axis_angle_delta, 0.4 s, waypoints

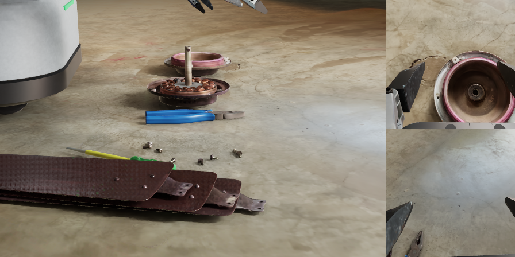R 420 -320 243, 78 24 -58, 29 -96 -1, 101. L 392 300 177, 64 -23 -74, -36 -93 -2, 81. Camera 228 -1454 363, 7 95 -29, 100 -7 0

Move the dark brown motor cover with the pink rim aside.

left position: -2.7 -2.8 -6.3; rotation: 0.33 0.85 -0.42 11.8; gripper: 6.2
